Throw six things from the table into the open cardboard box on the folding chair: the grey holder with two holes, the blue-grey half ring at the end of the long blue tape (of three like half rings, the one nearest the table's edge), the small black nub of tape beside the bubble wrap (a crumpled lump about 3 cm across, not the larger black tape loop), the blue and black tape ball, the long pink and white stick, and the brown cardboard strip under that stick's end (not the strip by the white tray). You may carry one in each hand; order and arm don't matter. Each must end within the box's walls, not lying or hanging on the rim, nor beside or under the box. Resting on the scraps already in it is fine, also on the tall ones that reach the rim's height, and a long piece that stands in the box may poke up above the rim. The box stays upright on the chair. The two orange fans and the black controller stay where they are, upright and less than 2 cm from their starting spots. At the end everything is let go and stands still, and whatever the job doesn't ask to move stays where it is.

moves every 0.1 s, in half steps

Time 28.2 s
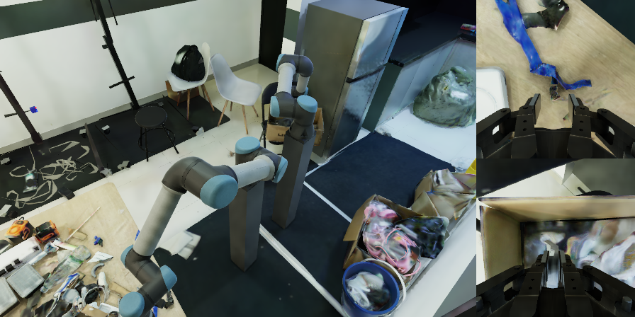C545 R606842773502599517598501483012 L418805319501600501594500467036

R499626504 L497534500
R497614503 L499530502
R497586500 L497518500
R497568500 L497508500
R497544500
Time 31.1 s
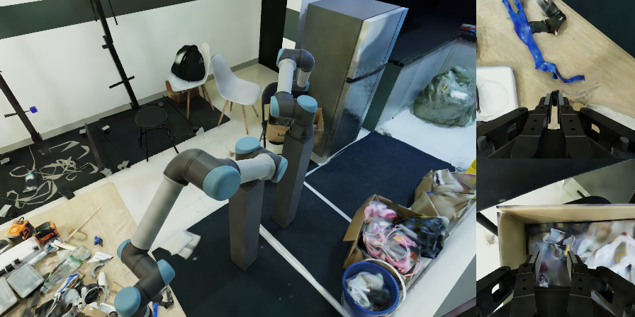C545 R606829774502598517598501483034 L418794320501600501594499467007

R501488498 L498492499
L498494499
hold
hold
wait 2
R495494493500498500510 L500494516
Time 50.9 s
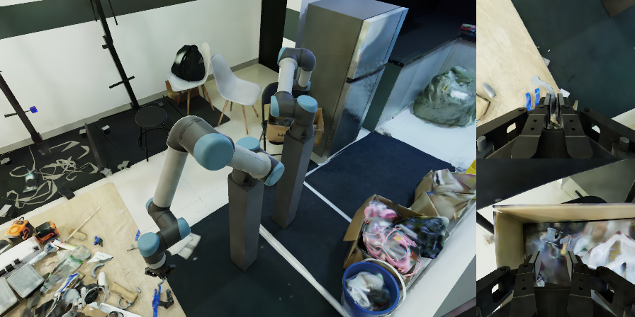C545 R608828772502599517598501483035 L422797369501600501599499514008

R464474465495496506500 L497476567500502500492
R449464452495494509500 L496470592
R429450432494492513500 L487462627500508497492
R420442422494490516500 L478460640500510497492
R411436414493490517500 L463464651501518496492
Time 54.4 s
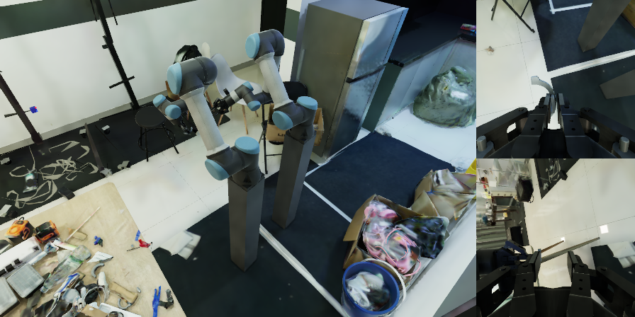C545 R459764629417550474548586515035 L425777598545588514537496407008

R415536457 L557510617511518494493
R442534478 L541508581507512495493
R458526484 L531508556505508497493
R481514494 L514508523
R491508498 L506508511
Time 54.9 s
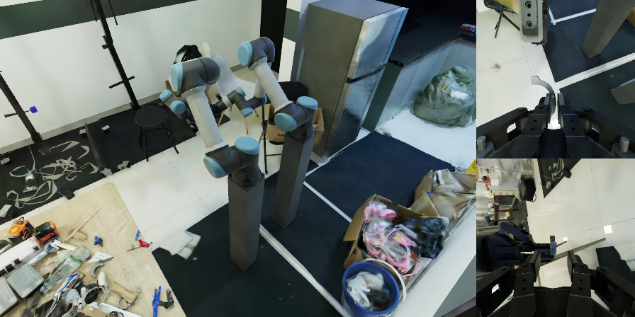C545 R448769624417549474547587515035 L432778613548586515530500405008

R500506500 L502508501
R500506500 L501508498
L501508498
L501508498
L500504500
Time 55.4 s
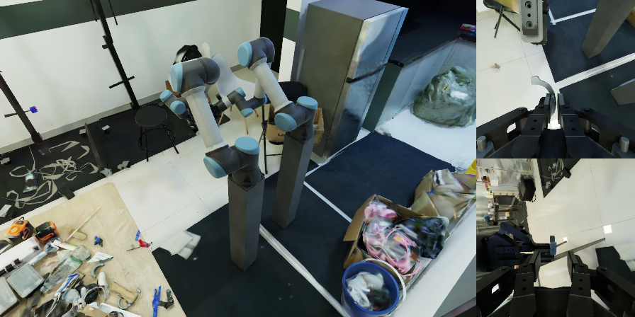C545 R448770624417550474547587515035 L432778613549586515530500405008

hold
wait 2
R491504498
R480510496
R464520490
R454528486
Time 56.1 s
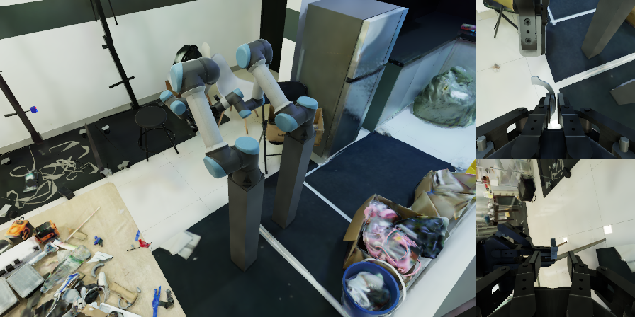C545 R443772623417549474547587515035 L432778613549586515530500405008

R457526486
R465522488
R475514492
R480514493
R488508495
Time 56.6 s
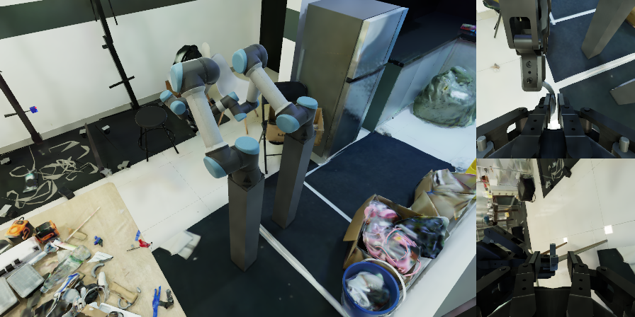C545 R437777621417550474547587515035 L432778613549586515530500405008

R495504496
R500500500500500500466
R500500500500500500466
R500500500500500500467
R500500500500500500481
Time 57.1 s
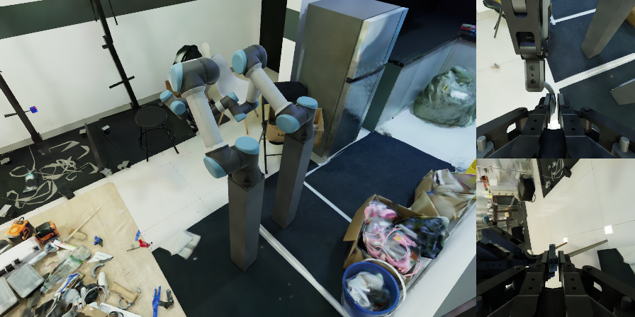C545 R436777621417550474547587515011 L432778613549586515530500405008

R500500500500500500489
R500500500500500500489
R500500500500500500489
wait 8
L500500500500500500520
L500500500500500500520
L500500500500500500520
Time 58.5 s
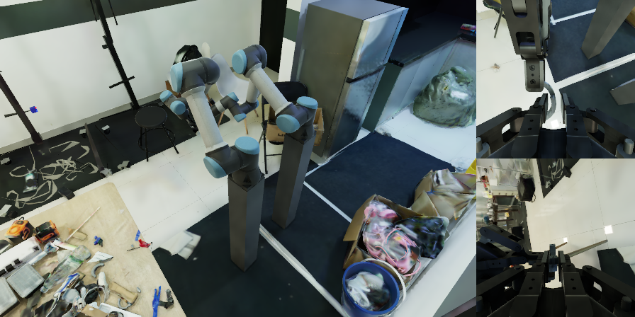C545 R436777621417550474547587515011 L432778613549586515530500405023

L500500500500500500510
L494490498
L487482494
L466464481497496500500
L451450468496494502500
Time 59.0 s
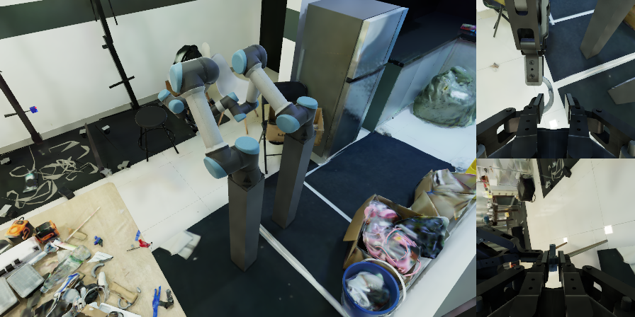C545 R436777621417550474547587515011 L430776611549586514530499405028

R513494506 L436456433489482504500
R528488511 L430472407486474504500
R560478532500500497490 L429490384482464505500
R582472546500502494490 L430496380480464504500
R608480571502504489490 L434500375479462506500
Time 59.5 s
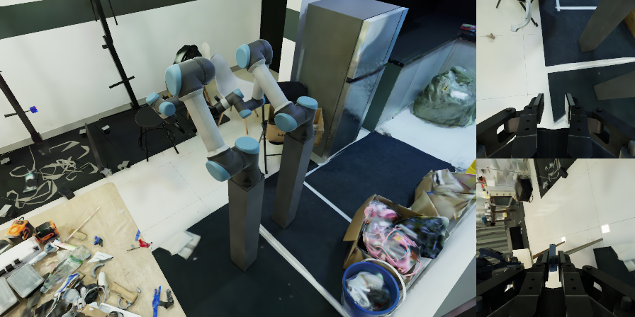C545 R448774627418552475550586514011 L414772587544589513552487415028

R618494587503504484490 L433500377480462504500
R620512603503506479490 L434502375482462505534
R617522609501506477490 L433502377482460505534
R615530609501508477490 L433502377482460505533
R615532609504508477490 L433500377482460505520
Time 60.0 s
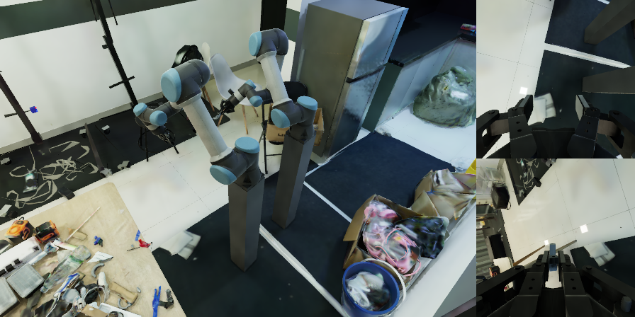C545 R475778650427565479564576512011 L399774559537592511575477438058

R613532608504510477490 L434502375483462507508
R612532609504508477490 L434502375483460507500
R613532610504508477490 L434502375483460507500
R614532613504508477490 L434502375483460507500
R613532610504510477490 L434506375483460507500
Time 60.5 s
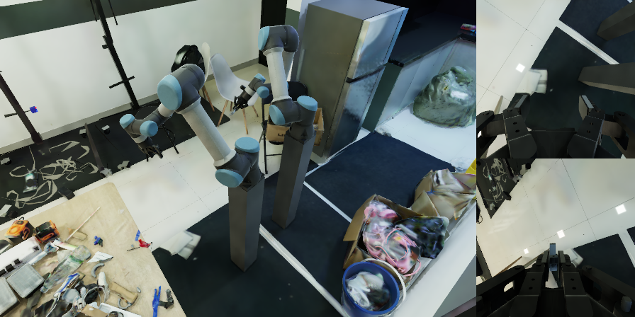C545 R501787675439578486578562509011 L384775530529595509591475468062

R614532613504510477490 L434508375486458507500
R613534610504510477490 L434512375485454508500
R613536610504510477490 L435514377485450508500
R615536609506512478490 L434520375484446510500
R615536609506512478490 L434522375485444508500
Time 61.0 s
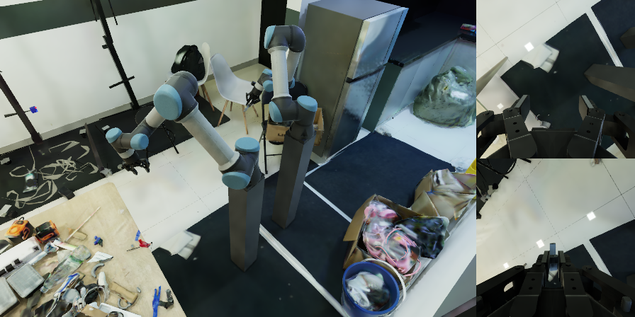C545 R527795700454588494588547504011 L369779502520598507597479508062

R615536609506510478490 L434522375485442511500
R613538608504510477490 L435522377486442509500
R616538607506510478490 L435522377488442511500
R616538607506512478490 L435524377488442511500
R616538607507512480490 L437522375489442512500
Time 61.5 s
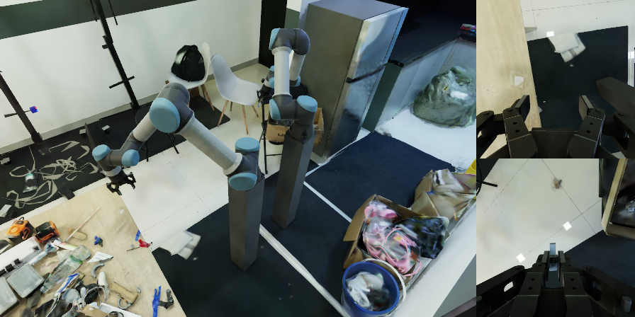C545 R553803725470595502595530498011 L354784474510599504584490553062

R614540606506512478490 L435522374489442512500
R614546603507510480490 L435522374492444512500
R614548603507510480490 L435524377495446512500
R616552602507510480490 L437532378498460509500
R616552602507512480490 L436538379498472506500
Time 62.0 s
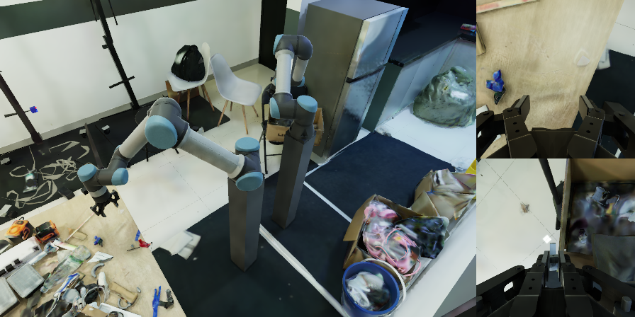C545 R579813750486599510599515491011 L339790446501600501557498582062

R615554599507512483490 L437546384497488503500
R615552599507512483490 L440548386499494502500
R603548588506510484490 L451550404
R591542578506508484490 L461548420
R566532552504506490490 L475538449
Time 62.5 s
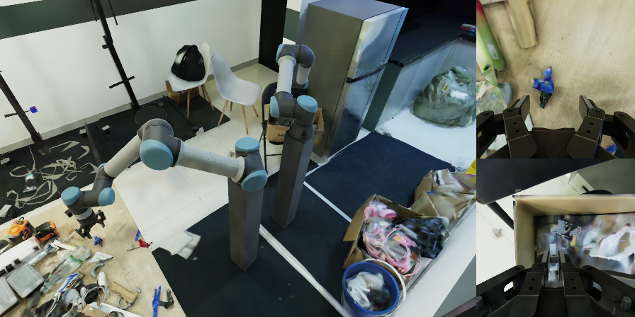C545 R600823769499599516599503484011 L328800425500600501554500584062

R548522537504504493490 L484528464
R522510514 L493514483
R510504506 L497506492
hold
hold
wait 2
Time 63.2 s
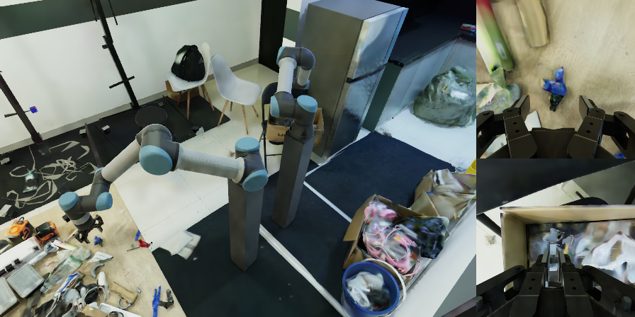C545 R606825774503598517598501482011 L326803421500600501554500584062

R501514498 L488500511500500500464
R501524498 L473500524500498500464
R501550498 L462500534500498500465
R503566500 L461498538500498500481
R501596498 L476516524
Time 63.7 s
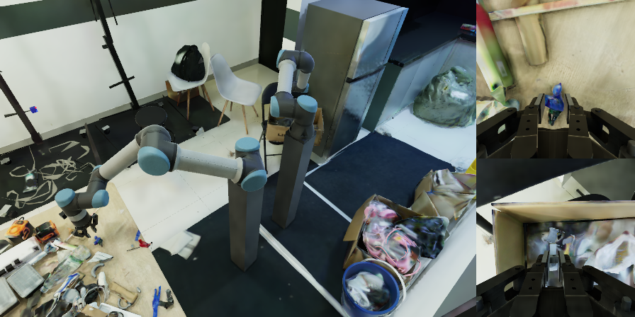C545 R606835773503598517598501482011 L320803426500600501553500585026

R501610498 L490534515
R501624498 L499550504
R500626500 L499550504
R500612500 L497542503
R500598500 L497532503
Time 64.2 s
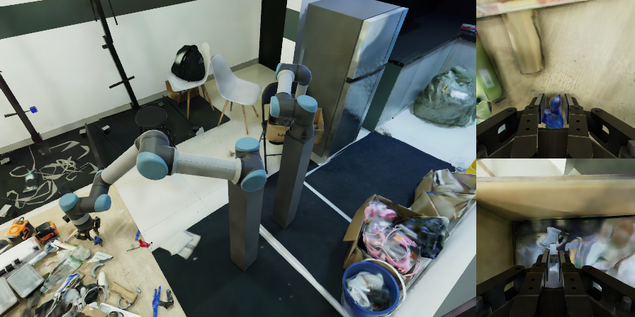C545 R606862773503598517598500482011 L319813427500600501553499585026

R500572500 L497516503
R500558500 L499506504
R500540500
R500534500
R500520500500502500522 L497498503500502500474
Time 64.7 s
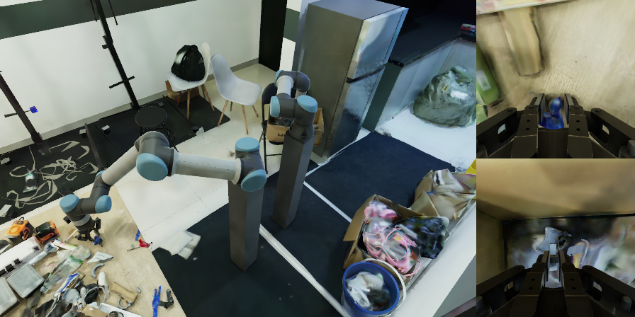C545 R606873773503598517598500482011 L319814427500600501553499585025

R500510500500502500522 L497498503500502500474
R500502500500500500522 L499498502500500500475
R500500500500500500512 L500500503500500500487
L500500503500500500486
L500500503500500500486
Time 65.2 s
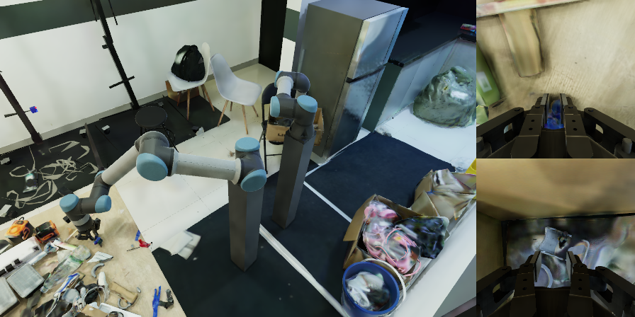C545 R606874773503598517598500482033 L319814427500600501553500585014

hold
hold
hold
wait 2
R500484500 L502484501
R500468500 L502470501
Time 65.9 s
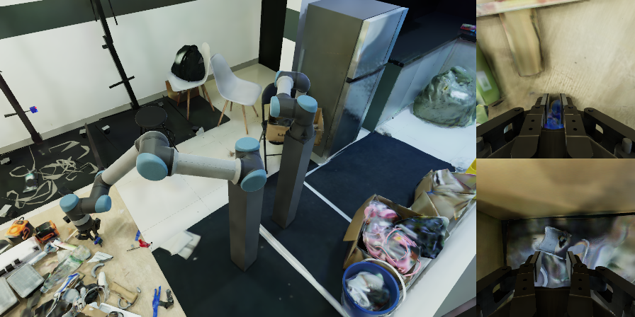C545 R606874773503598517598500482033 L319814427500600501553500585014

R500426500 L500438500
R500394503 L497414500
R500356506 L497416500
R501338508 L497434500
R502344507 L497464500
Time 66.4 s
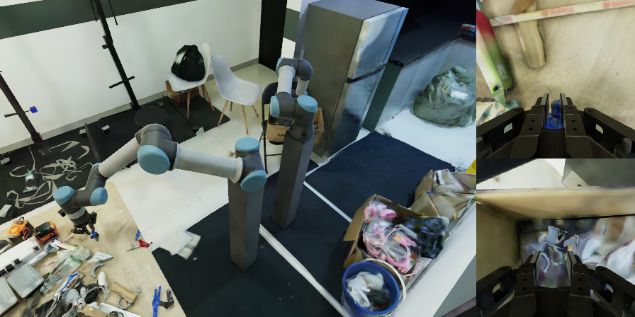C545 R606846773503599517598500482033 L319800427500600501553499585014

R500360506 L497478500
R500402506 L497490500
R502428504 L497490500
R500466503 L497490500
R500480503 L497490500
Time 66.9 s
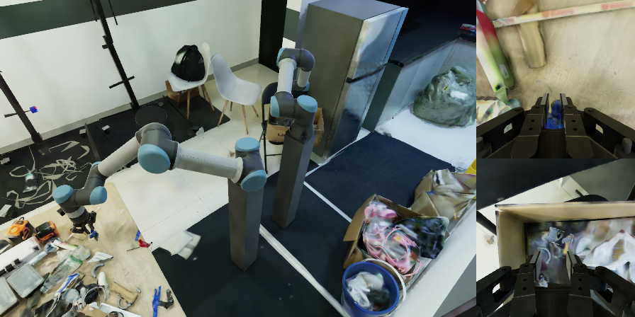C545 R606829773503598517598500482033 L319799427500600501553499585014

R500494503 L497492500
R500494503 L497496500
R500494503
R500494503
R500496503
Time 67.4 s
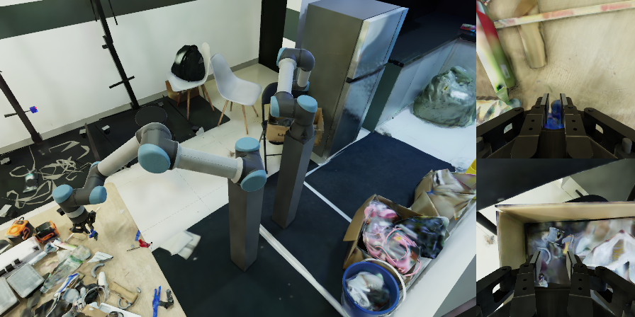C545 R606829773503598517598500482033 L319798427500600501553499585014

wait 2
R489490491499498502508 L507494514
R479482479497498503508 L513490525
R454466452495494509508 L530478551500502500490
R436456433494492513500 L541472568
R414440411493490517500 L560464598500504497490
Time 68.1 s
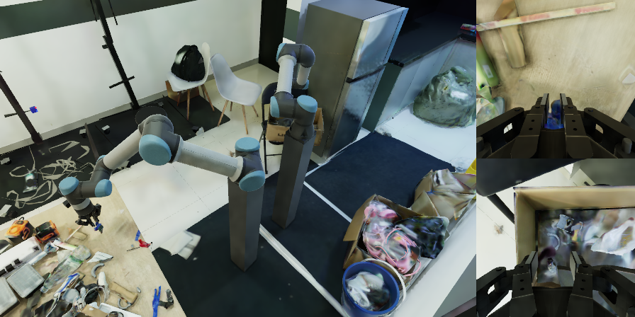C545 R599824766498599514599505484041 L324795435500600501554499584014

R403434401493490517500 L567462612501504496490
R397432393493490517500 L576462623502508494490
R395434392491488519500 L576466623502510494490
R395440389493488520500 L576470626502514491490
R392446386493488520500 L576474626504514490490
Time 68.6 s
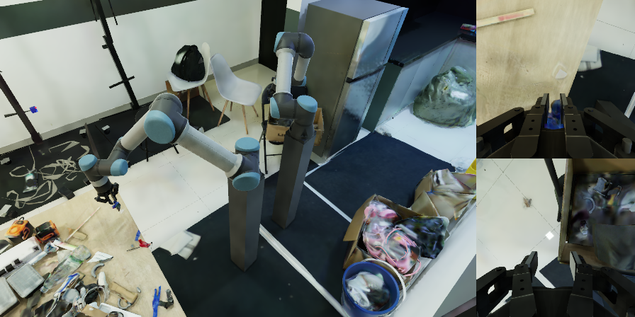C545 R574808739480598506598520493041 L342786465506600502561495579014

R393454385494488522500 L578476627505516488490
R391456385493488520500 L579478625506516487490
R391458385494488522500 L579478625506518487490
R389460384494488522500 L579478625508518488490
R391460385493488523500 L580480627506518490490
